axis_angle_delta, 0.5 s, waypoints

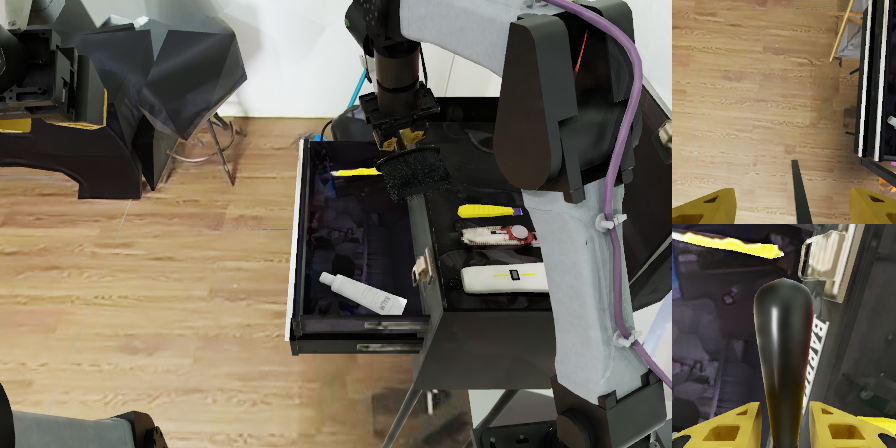R 455 -107 93, 17 -15 -97, 12 -98 17, 20. L 276 271 305, 44 -1 -90, -1 -100 0, 52. Camera -79 45 563, 62 -6 -78, -10 -100 0

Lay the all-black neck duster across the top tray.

right position: 3.1 -3.7 1.7; rotation: 0.05 -0.15 0.99 28.6; gripper: 0.8
left position: 0.0 0.0 0.0; rotation: 0.86 -0.31 0.40 0.1; gripper: 5.2
